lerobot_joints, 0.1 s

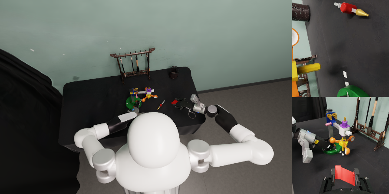R joints 48 89 -79 -104 69 -19 36, 400 -230 206, 48 84 -26, 86 -50 0, 41. L joints -52 33 92 -95 15 50 -7, 507 51 43, 78 -24 -58, -55 17 -82, 0. Camera -40 21 1267, 43 -2 -90, -10 -99 -2
{"right_j1.pos": 48.5, "right_j2.pos": 89.4, "right_j3.pos": -79.5, "right_j4.pos": -104.0, "right_j5.pos": 69.1, "right_j6.pos": -19.2, "right_j7.pos": 36.4, "right_grip.pos": 59, "left_j1.pos": -51.8, "left_j2.pos": 32.9, "left_j3.pos": 91.7, "left_j4.pos": -95.2, "left_j5.pos": 15.1, "left_j6.pos": 49.8, "left_j7.pos": -7.0, "left_grip.pos": 0}

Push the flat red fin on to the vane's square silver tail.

{"right_j1.pos": 48.5, "right_j2.pos": 89.4, "right_j3.pos": -79.5, "right_j4.pos": -104.1, "right_j5.pos": 69.1, "right_j6.pos": -19.2, "right_j7.pos": 36.4, "right_grip.pos": 0, "left_j1.pos": -50.5, "left_j2.pos": 37.3, "left_j3.pos": 90.3, "left_j4.pos": -103.6, "left_j5.pos": 13.7, "left_j6.pos": 52.7, "left_j7.pos": -6.7, "left_grip.pos": 0}
